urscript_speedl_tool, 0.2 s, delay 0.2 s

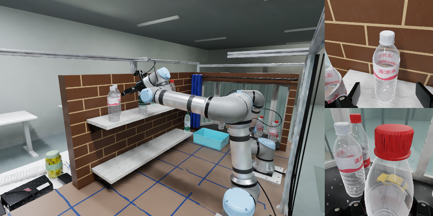R 800 604 1890, 21 42 88, 97 0 -23, 63. L -239 157 1099, -84 42 35, 39 0 92, 88. Camera 774, 0 22 97, 100 0 0

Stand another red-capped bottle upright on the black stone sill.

speedl(in_tool([-0.007, 0.000, 0.003, 0.00, 0.00, 0.00]), a=5) # right
rq_move(188) # right
speedl(in_tool([0.000, 0.000, 0.000, 0.00, 0.00, 0.00]), a=5) # left
rq_move(0) # left
